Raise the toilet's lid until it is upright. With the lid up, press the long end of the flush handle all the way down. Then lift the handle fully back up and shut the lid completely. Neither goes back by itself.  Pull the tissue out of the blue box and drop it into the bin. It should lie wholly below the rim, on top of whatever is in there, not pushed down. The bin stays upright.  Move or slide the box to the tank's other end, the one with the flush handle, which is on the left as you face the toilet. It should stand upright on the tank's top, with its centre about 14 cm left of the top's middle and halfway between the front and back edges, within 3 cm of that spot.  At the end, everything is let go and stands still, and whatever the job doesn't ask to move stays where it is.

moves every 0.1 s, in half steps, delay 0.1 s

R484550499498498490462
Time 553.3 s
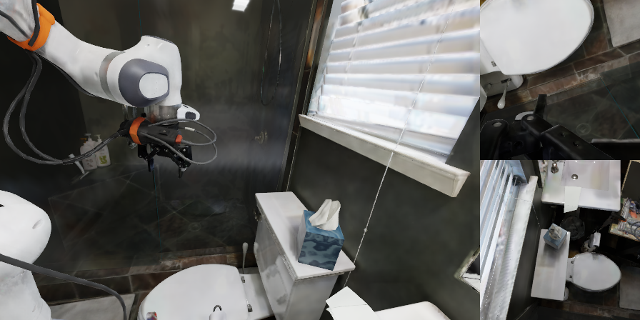C522 R449573382493599513401492512087e412473267

R469600498500494480462
R458646498498492470464
R449670495497492466474
R450676494496492463484
R455674495498494465494
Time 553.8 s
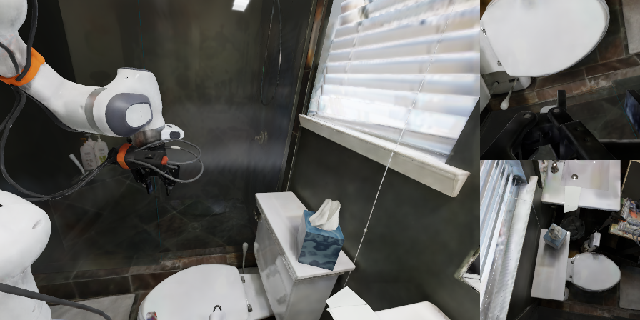C522 R442592381506599513400505507052e411471274

R458674498497494466500
R455676501497494469500
R448680505497494472500
R441686510500494475500e619550757
R435698521501492473500e638582769
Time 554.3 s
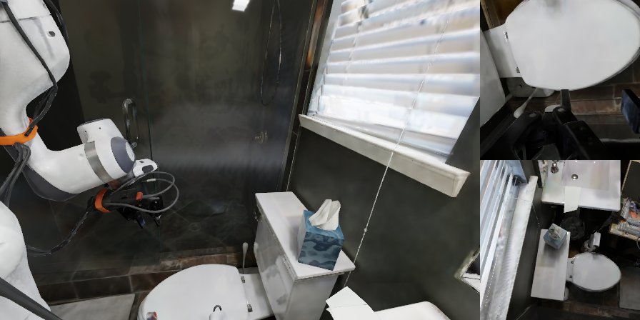C522 R435620377529595510404529500050e409469303

R431714528502492469500e637618787
R428732534505490463500e620658805
R422746541506490462500e591700810
R412754543506490465500e548734799
R406756531502492469500e504758770
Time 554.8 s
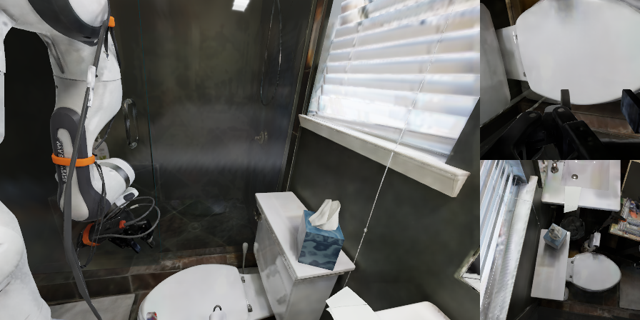C522 R429645377548587512413549494050e422481337

R407756505497492472500
R422746489494494472500
R442728494497494469500
R452712507499494466500
R456702514501494465500
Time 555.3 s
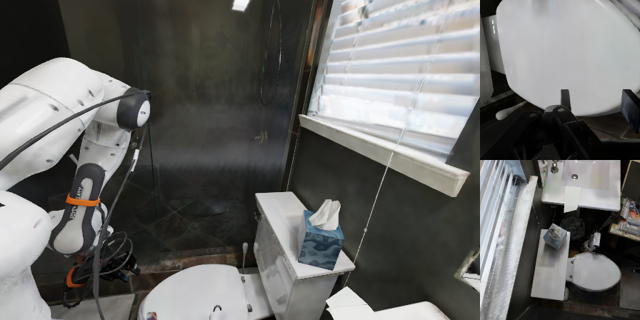C522 R413683377562577515424564487050e415521372

R458696512501494462500
R475674509502498472500
R489656509501500482500e421670484
R507618510500502489500e449622481
R516586515500504492500
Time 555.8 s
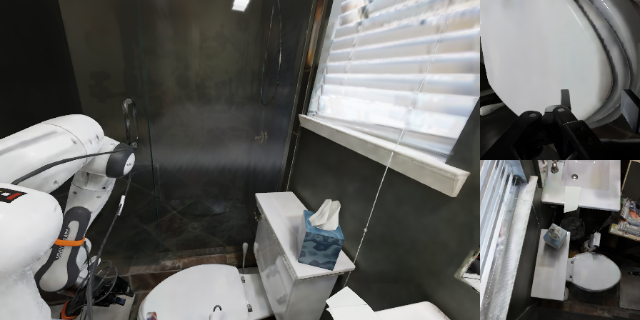C522 R406713377573566518436575485050e399557377

R510552518
R505530515
R502514513
R500508508
R500506506
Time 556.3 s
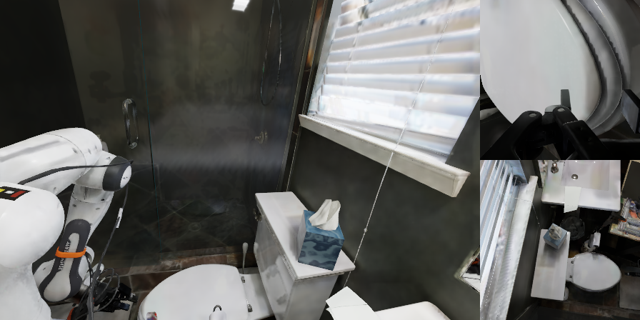C522 R408721378575564518437577487050e397566375

R500504506
R500504503
hold
hold
hold
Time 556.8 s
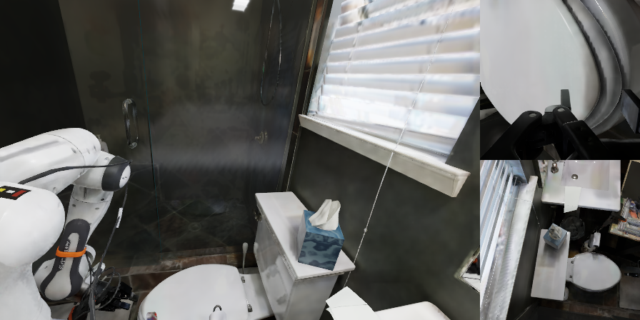C522 R408722379575564517438577486050e396566375

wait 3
R509508508
R516520515
R521528515
R526532511
R526528508e499518496
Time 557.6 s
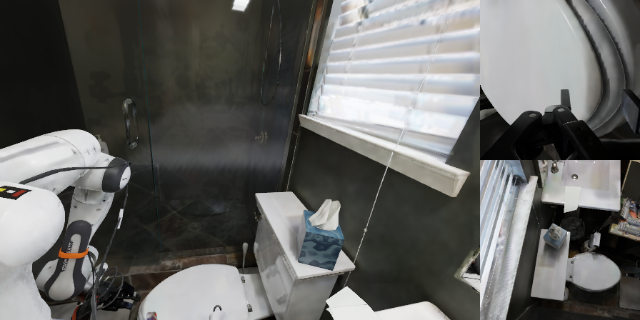C522 R410724381575564517438577486050e396568374

R524524507e497512497
R523516508
R519510507
R514506505
R513504504
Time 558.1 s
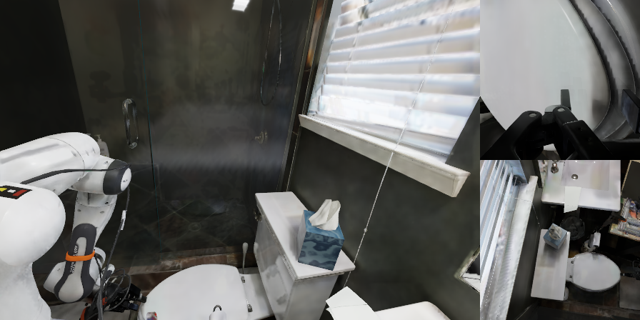C522 R415727382575564516438577486050e396570374

R513504504
R514504503e490496499
R514504503e490496499
R518500504
R523496505
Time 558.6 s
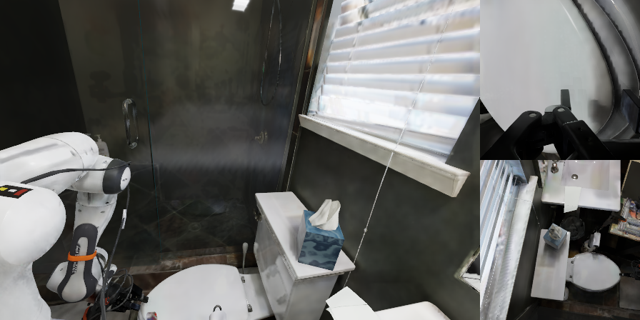C522 R416728382575564517437576485050e396570374

R528494505
R527488504
R524484504
R524484504
R524484504
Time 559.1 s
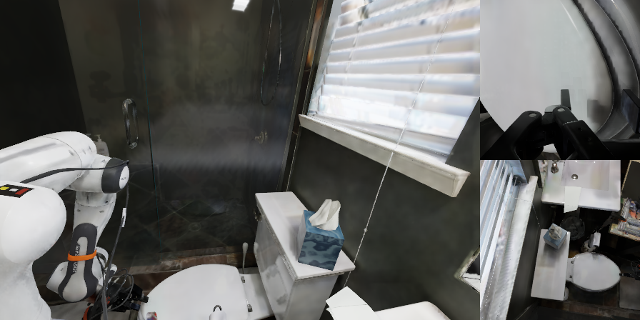C522 R416728383574565517437576485050e395569374

R524484504
R524484504e499482504
R524484504e499484504
R521486501
R516490498
R513492496
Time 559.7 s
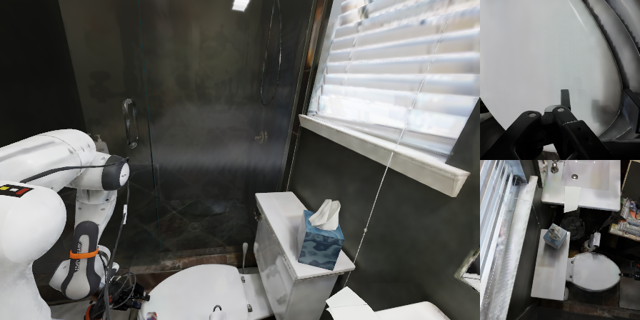C522 R417727383574565517436576485050e395568374

R513492496
R513492496
R513492496
R513492496
R513492496
R513492496
R513492496
R513492496
R513492496
R518486498
R525478500
R527468498
R528460499
R531450499
R534442502503500494500
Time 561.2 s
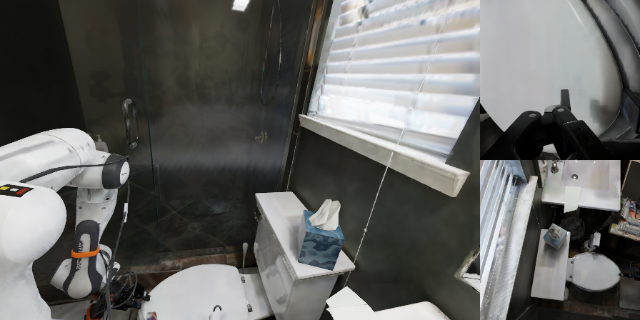C522 R417727383573567516435574485050e395567374

R535436501503500491500
R538434501503500491500e500442508
R538432501503500491500
R538430501504500490500
R535426501504500490500
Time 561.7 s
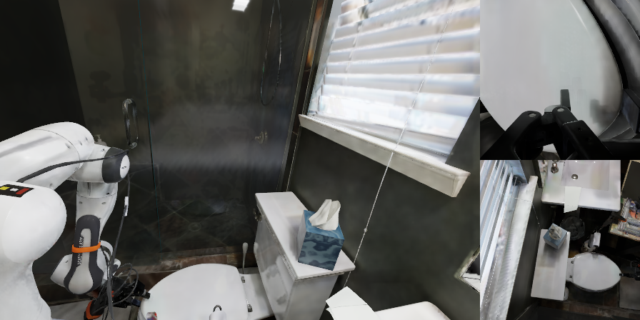C522 R417723384571568516434573483050e395562375

R534424499505500489500
R528430499505502489500
R523438497505502489500
R520452497505502489500
R515464495505502489500
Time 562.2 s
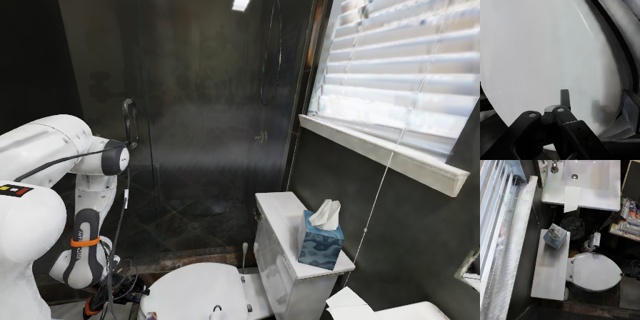C522 R418718384571568516434573483050e395557376

R513472496505502489500
R511476494505502489500
R511476494505502489500
R511476494505502489500
R511476494505502489500
R511476494504502490500
R511478494504500490500
R511480494503500491500
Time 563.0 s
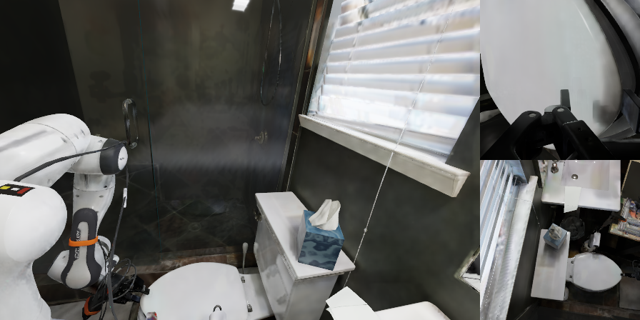C522 R418717384573567517435574484050e394557376

R511484494503502494500
R511486494
R511488494
R511490494
R511490494
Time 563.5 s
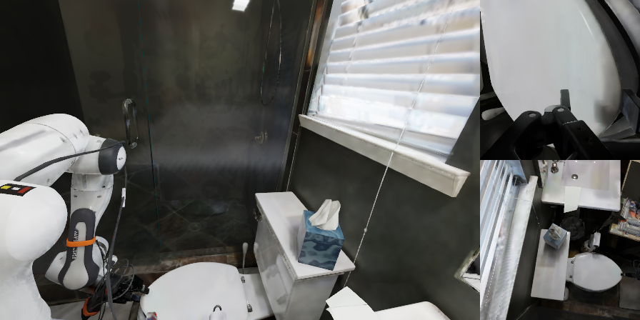C522 R418716384574565518436576486050e393557375

R513490496
R513490496
R513490496
R511490494
R511490494
R513490496
R513490496
R511476497497500497537
R511462497497500497537
R524472501499502499535
R531492502497502500526
R535506504497502503517
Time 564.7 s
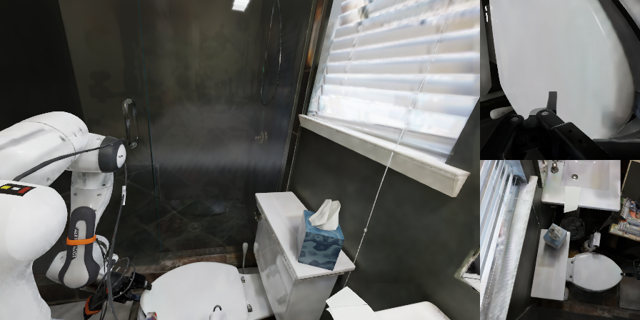C522 R420713384576563518439578486075e393555376

R538516504496500504508
R533520504497500506500
R540520505497500506500
R538506506
R538492506
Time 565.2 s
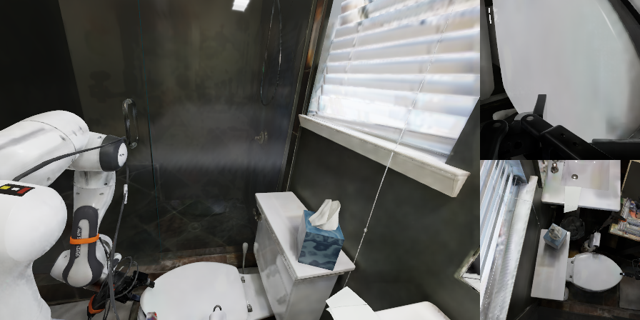C522 R423713384576563517438578486088e394554376

R540458508
R543426508
R552380509
R561346512
R575322514
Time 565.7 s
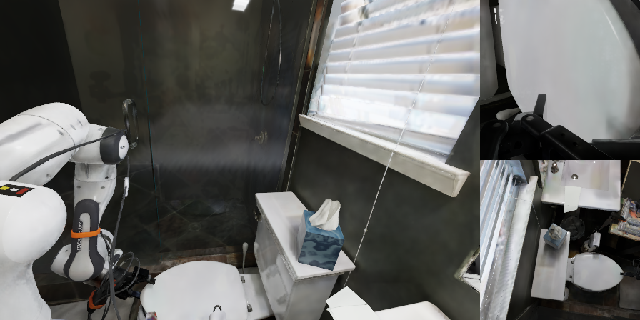C522 R424706385575564517438577486088e396546376

R587310517
R605308521
R616312523e561312437
R631320526494496500500e567326425
R639330529494496500500
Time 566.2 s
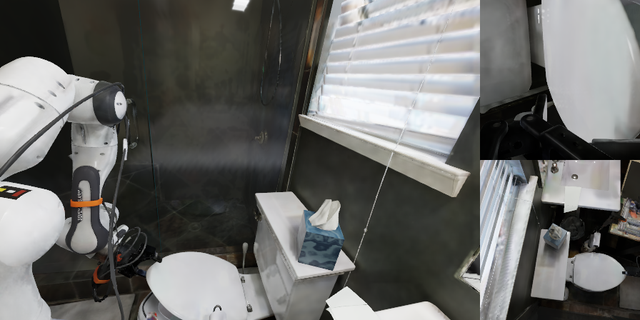C522 R435673388575564517437577488088e403515369

R645342531494496500500
R643352533494496503500
R644362536494494503500
R646370538494494503500
R651376542494494503500
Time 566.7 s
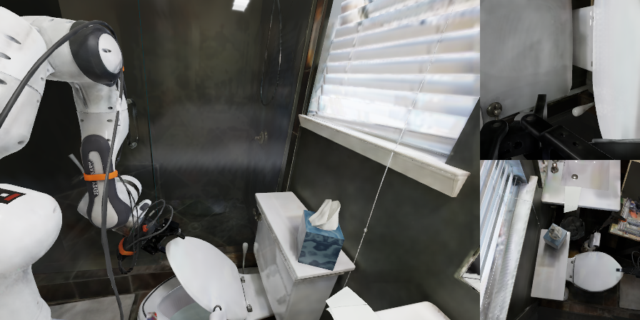C522 R456650391576563516438578489088e412494356

R655384544494492503500
R664394546494492503500
R668402548496490501500
R675412552496490501500
R679422556496490501500
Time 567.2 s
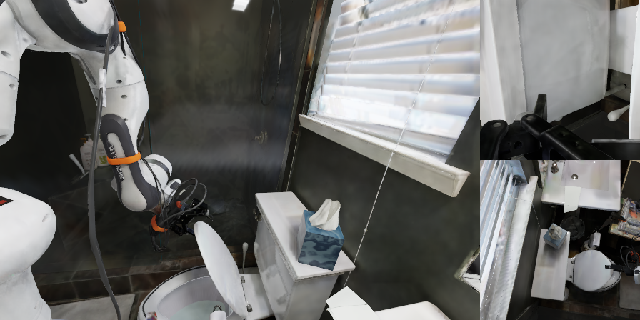C522 R481630396576564515437577490088e421483342

R685434562494488500500
R692442566494488500500
R698456568494486500500
R702468573493486499500
R680484573494484497500
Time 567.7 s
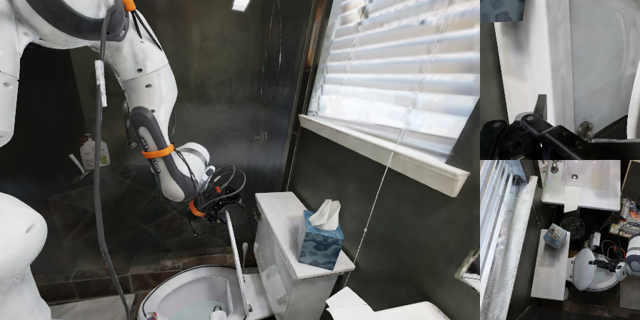C522 R510619400575565513436576492088e430482338

R655496569494484497500
R626506566494482497500
R609510563493482499500
R545518585494482497500
R486526609494482497500
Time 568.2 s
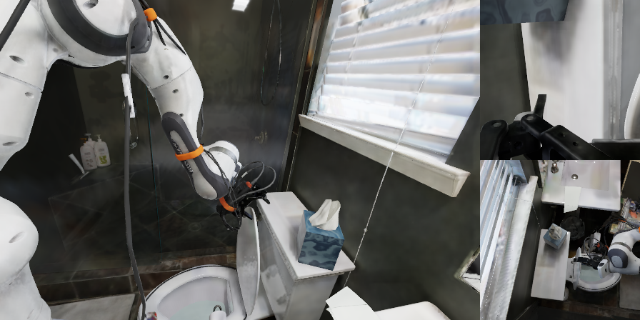C522 R531616405576564513437577492088e437487342

R443540637496484496500
R415552660497482494500
R423580673498482490500
R445604675498484487500
R471624677500486489500
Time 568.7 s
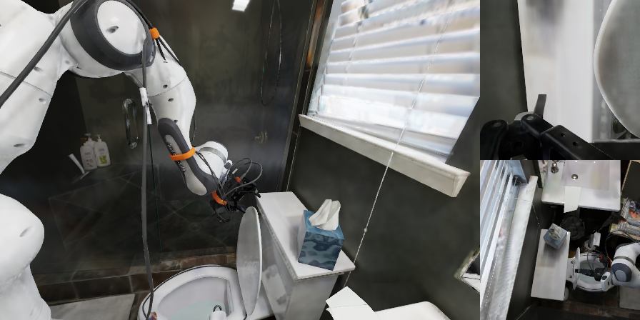C522 R522620420579559514441581490087e434493350

R486640678503488489500
R491648683504488490500
R491652685505488489500
R490638668504486493500
R491626650504486496500
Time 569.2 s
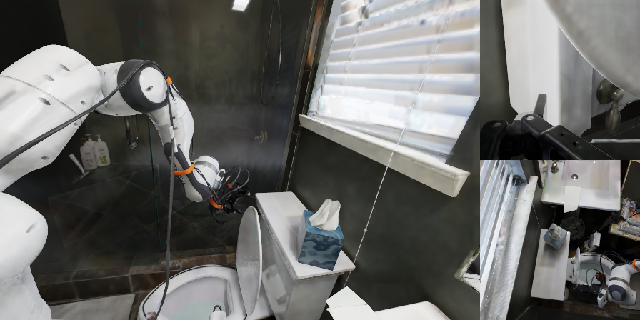C522 R520637442585551513450586491087e434514366

R491594616503486500500
R493564588500486503500
R490542568499486504500
R487530557497486506500
R485528550497486506500
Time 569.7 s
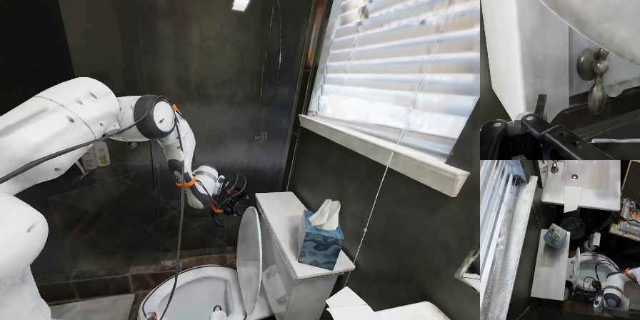C522 R521648452587547515453588492087e434530372

R485530547496486507500
R485528544499488507500
R491518538502490507500
R496504533504494504500
R502492524
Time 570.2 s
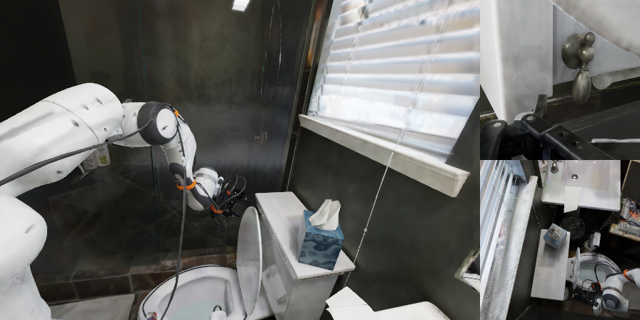C522 R519652456585550517451586488087e435533373

R502490513
R500492506
R499496499
R497498497
R497498494
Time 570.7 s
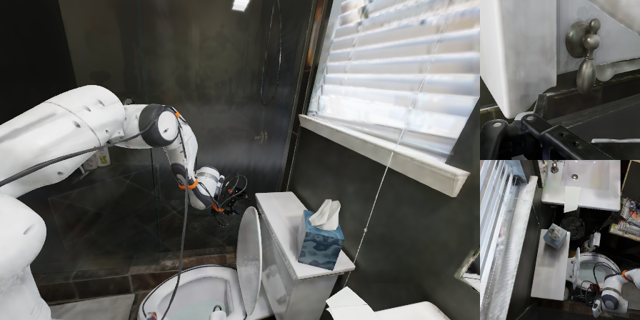C522 R520651459584551519451586489087e436534372

R497498494
R497498494
R497498494
R497498494
R497498494
R497498494
R499498496
R499496496
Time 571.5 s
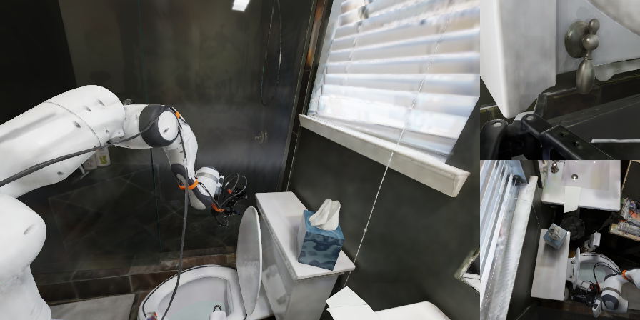C522 R520652459584551519451586488087e436534372

R499496499
R499494499
R499494499
R508500500500500500460
R518508504499500499460
R528516505499500499460
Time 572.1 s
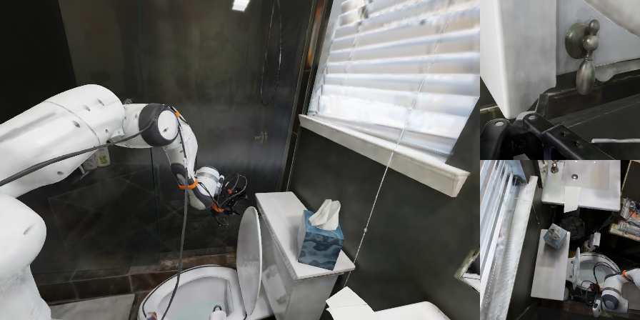C522 R520651458584551519451586489080e436534372

R537520508499500499460
R543526511499498499463
R544532518499498499472
R553542526499496499482
R559550531499496499492
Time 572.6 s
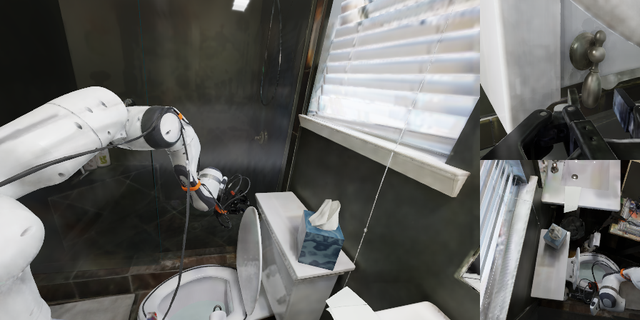C522 R524652457585550518451587490032e438536372

R549546530
R534550528
R522554526
R512544525497494500500
R509544522496494501500
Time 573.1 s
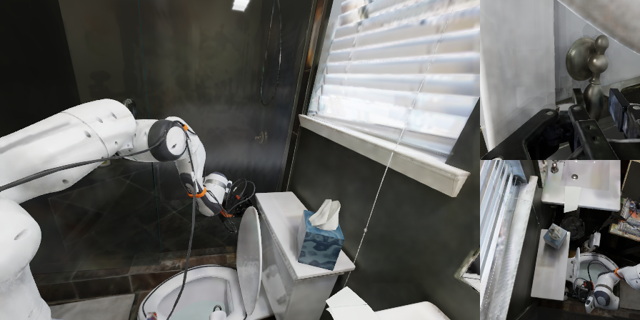C522 R530658458585549518451587491028e442543372

R509544520
R507546518
R506544517
R505544515
R504546513
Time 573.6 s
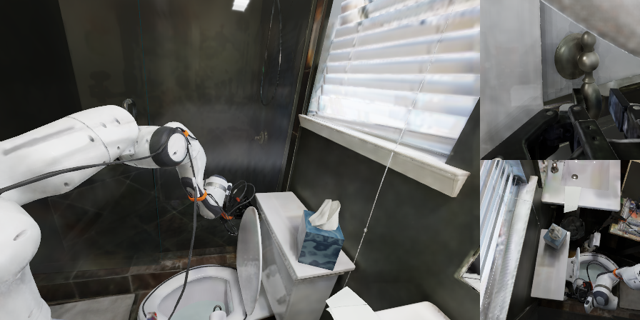C522 R530661459585549519452587490028e442547372

R503548511
R502550510
R502546510
R500540511
R499536510
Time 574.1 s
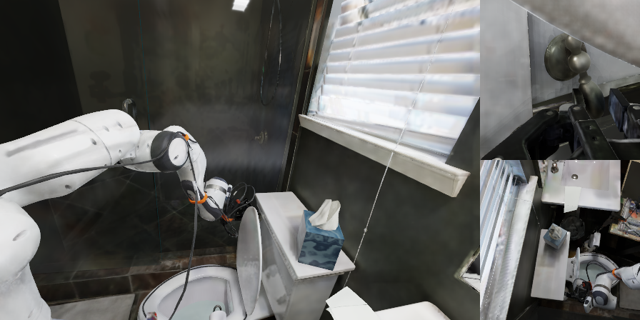C522 R531663459585549519452587490028e442550372

R499534510
R499532510
R499532510
R499530510
R497524511
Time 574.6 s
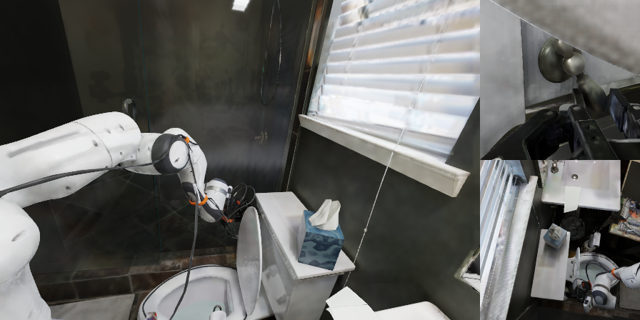C522 R531665459585549519452587488029e443551372

R495522509
R495520509
R493520507
R493520507
R493518504
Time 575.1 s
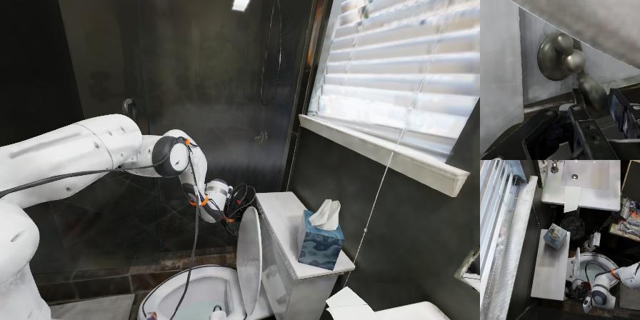C522 R532665460585549519453587488029e443553371

R492518503
R493518502
R492516500
R493516499
R493516499
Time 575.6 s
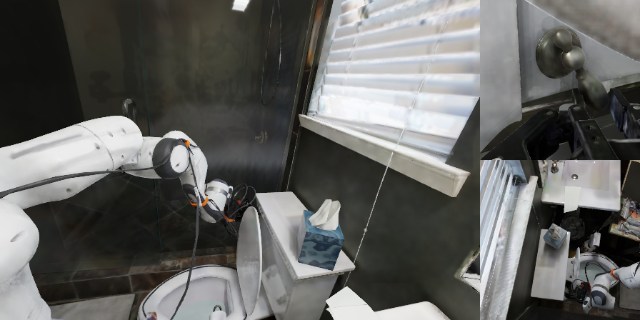C522 R532666461585549519452587488029e443554371

R491514497
R491514497
R491514497
R491514497
R491514497
R491514497
R497506497
R504496499
R504486499
R506476497
R506468497
R506458497
R507450496
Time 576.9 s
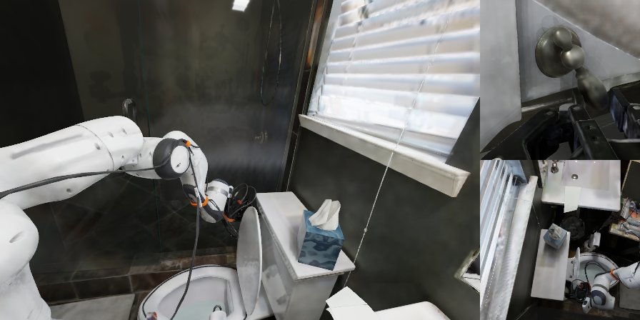C522 R532666461584550520451586488029e444554371

R507444496
R506438494
R507434493
R505436491
R507436490
